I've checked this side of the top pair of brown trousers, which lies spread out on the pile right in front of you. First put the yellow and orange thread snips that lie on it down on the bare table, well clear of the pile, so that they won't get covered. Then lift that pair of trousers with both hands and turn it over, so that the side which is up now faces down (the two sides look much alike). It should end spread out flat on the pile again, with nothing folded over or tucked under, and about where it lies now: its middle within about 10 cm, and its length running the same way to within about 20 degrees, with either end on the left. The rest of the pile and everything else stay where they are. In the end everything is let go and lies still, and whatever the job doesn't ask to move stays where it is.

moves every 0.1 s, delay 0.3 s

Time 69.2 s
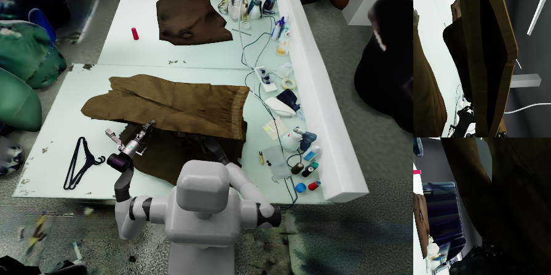C561 R483751450460457581519410462000e555768331 L438733406547510588509401506022e415774284

R491518474496500498500e514508488 L509509491500507500490e505501495
R490518473496500498500e514506489 L512511488500510499490e503500494
R489515477498499498500 L512512487500510499490
R492512482498499499500 L510513488500509499490
R495508488 L509512490499508499490e457467473
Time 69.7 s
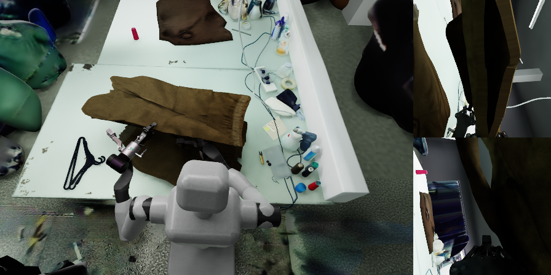C561 R481756441461461583517408465000e558771326 L440737404553511584511401506022e414773282

R496507491 L509512491498508500490e458466478
R495505501e503496507 L506511493497506501490
R494503508e499493513 L505508494498504500490
R493499517 L504504496498502499490
R493500522 L504502498
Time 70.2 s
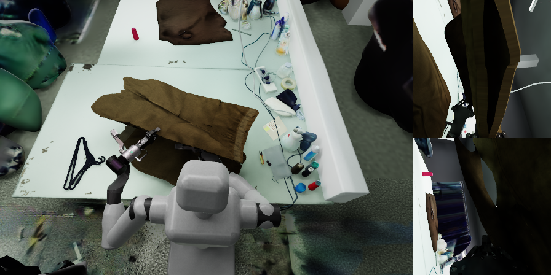C561 R479761436461464584517407468000e560772324 L443741399563509577511401503022e402763274

R497500522 L504501498
R501501520 L504501498
R503502517 L503501498
R504503516e499489514 L503501498
R505503515e500489515 L502501499
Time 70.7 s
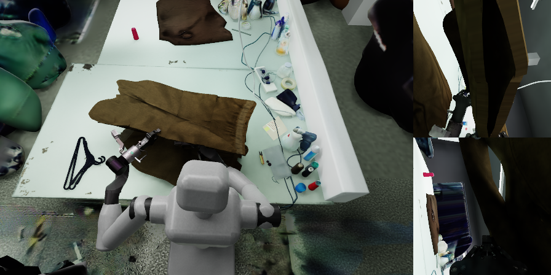C561 R477761445460464584516407467000e556768331 L444742399564509576510401503022e399760272

R504502515
R503502513
R502501510
R502500507
R501499504
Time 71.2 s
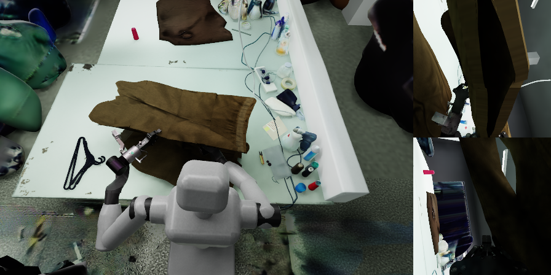C561 R480764452460464584516407468000e554764336 L444742398565509576510401503022e399760272

R500499502
Re503497503
R499498500e504498503
R498498499
R499498499
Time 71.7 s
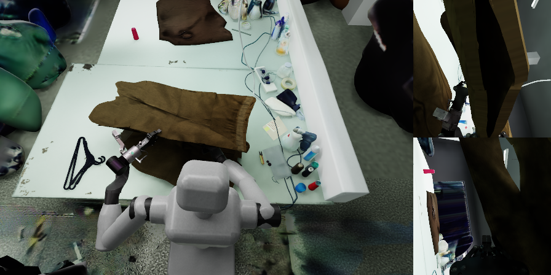C561 R481764454460464584517407468000e552762338 L445742398565509576510401503021e399760272

hold
hold
hold
hold
hold
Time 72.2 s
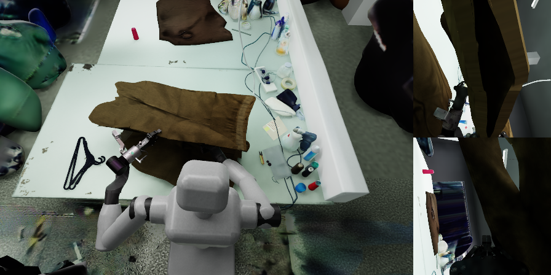C561 R480764454460463584516407467000e553762339 L445742398565509576510401503021e399760272

hold
R497500492498499499500
R495501484497497498500
R491502472497495498500
R490503467496495498500
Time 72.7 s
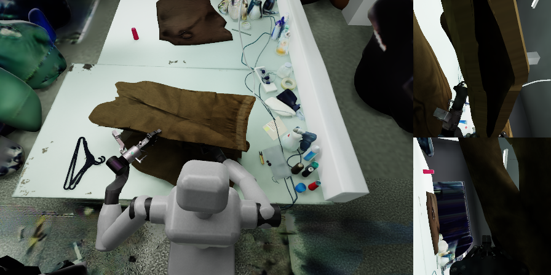C561 R480764454459464584516407468000e554762338 L445742398565509576510401503021e399760272

R488504463495495498500 L502499499
R488504463494495497500 L504499499
R489505469495496498540e520503491 L507498498
R491504476497496498540 L509497497
R487502485499497499540 L511497496
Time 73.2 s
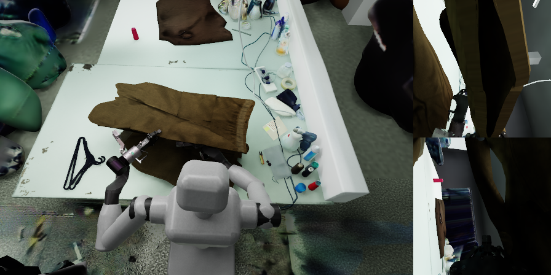C561 R476763440453471583514404475000e564766333 L445743398565510576511401504021e399760272

R485498493500499500540 L512498495
R481496496500498500531 L510500496
R479494497501497500519 L509500497
R479491501501497501507 L506500498e507505499
R480490503501496501500 L505501498e507505499
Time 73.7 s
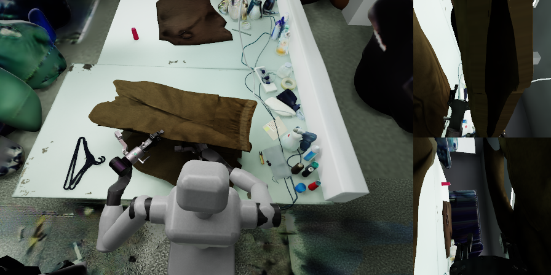C561 R474765435451477584512403480057e568767331 L448742397564510576510401504021e400761271

R486490508502496501500 L504500498
R491492512502497501500 L505500498
R496493517 L505500498
R500494522 L506501497
R503494524 L506502496
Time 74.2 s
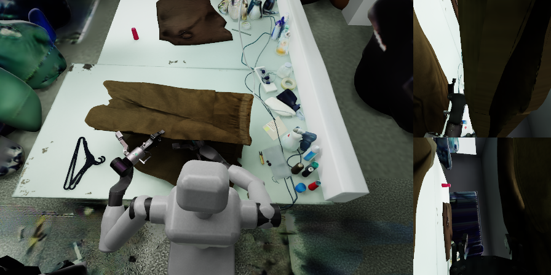C561 R470764439450477583512403480068e564765334 L449742397563509577510401504022e402762271

R503494523 L506502496
R503495521e493488514 L506503497
R502496519e493487513 L503503498
R501496517
R501497517
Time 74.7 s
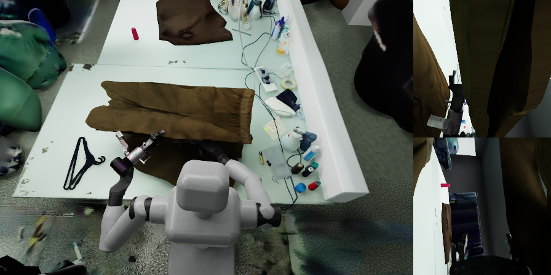C561 R472764450450476583513403481070e559761340 L450742396565509576510401503022e402762271

R502497517 Le505504500
R503497518 Le505504500
R502497515 L498498502
R501498513 L498498501
R500498508 L498499501
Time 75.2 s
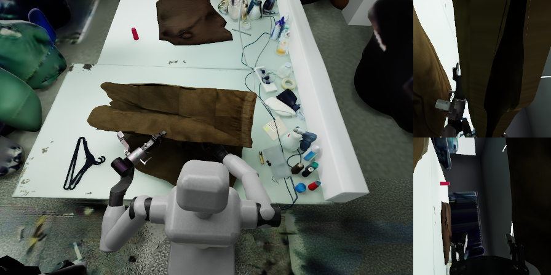C561 R474765459449476582513403480070e554756344 L451743396565510575510401504022e402763271

R499498505 L499499501
R498498501
R498502499 L500497501
R498503499 L500496500
R498503499 L500497500
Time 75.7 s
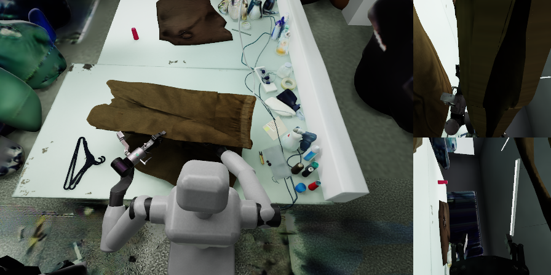C561 R475764463449475582513403479070e550753347 L450743396565511575511401505022e403763271

R498502499
R498501499
R499501499
hold
hold
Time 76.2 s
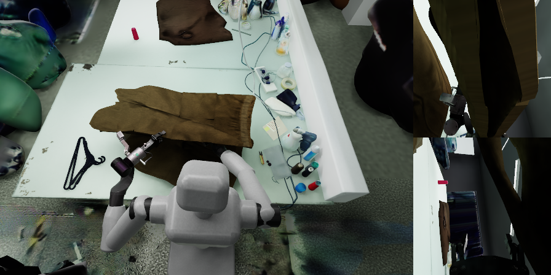C561 R474764463449475582514403479070e550753347 L450743396565510575510401504022e403763271

hold
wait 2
R500505491 L502496501501500501490
R500508482 L504492502
R500515471 L507486504501500503490
R500517465 L510483505501500503490
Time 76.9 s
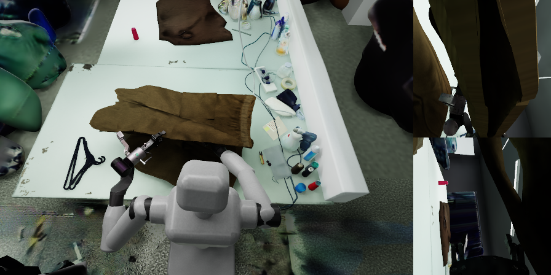C561 R474764463449475582514403479070e551754346 L450742396565510575510401504022e403763272

R497516461 L511481505502500503490
R494512460 L511482504501501504490
R491507459 L509485503501501503490
R490504459 L507485503502500501490
R490502459 L504491502
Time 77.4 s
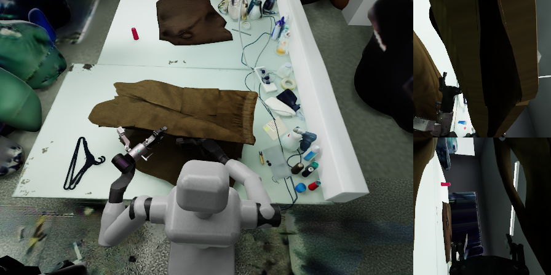C561 R474770448449475582513403479070e560762339 L453736398564511576515401503022e400763277

R490501460 L502497501e512510508
R491497469e511504492 Le512509506
R493494478e509501497
R495492487
R497493491
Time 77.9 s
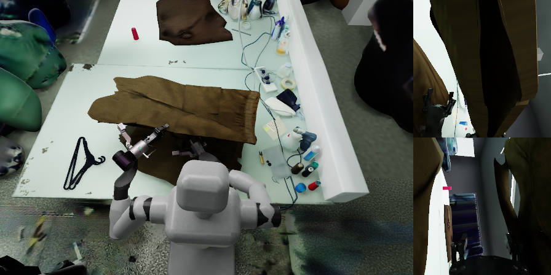C561 R469770427449475582514403479070e567768330 L455731399564511576517401501022e407770284

R499498496
Le505504502
Le505504502
hold
hold
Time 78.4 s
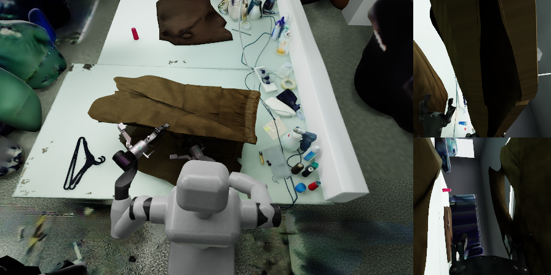C561 R467768423449475582514403479070e568768330 L456731399564512576517401501022e408771285

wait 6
R500495507
R499491514
R498484523
R498481528
R499480530
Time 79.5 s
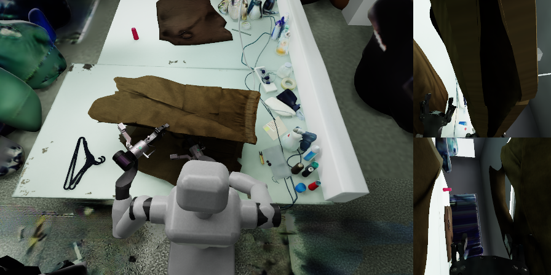C561 R467768424449476582513403479070e568767331 L456731399564512576517401501022e409771285

R499480530
R500482529
R501484528
R503488527
R506488529
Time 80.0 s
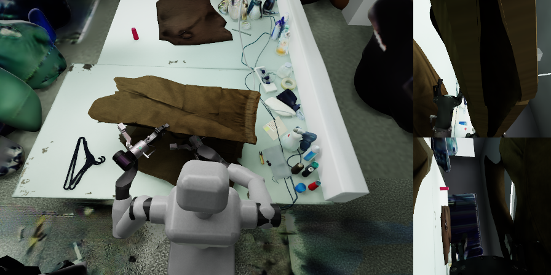C561 R466760438449476582513403480070e564763337 L456731399564512576517401501022e409771285

R507492528
R508495526
R509499525
R509500525
R510499524
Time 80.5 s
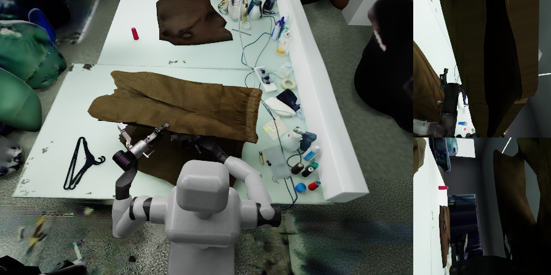C561 R467758450448476582513403480070e559758343 L456731399564511576516401500022e409771285

R509499523e489486511
R509498522
R508498521
R507498518
R507497516
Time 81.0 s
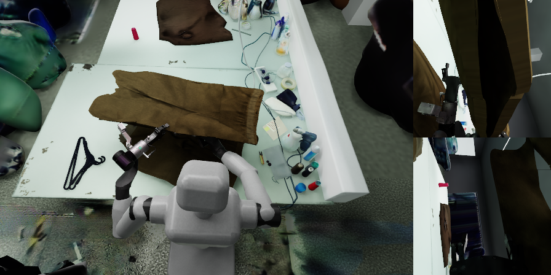C561 R471761460449476582514403480070e553753347 L456731399564511576517401501021e409771285

R504496511
R503495507
R502495504
R501495502
R501495501
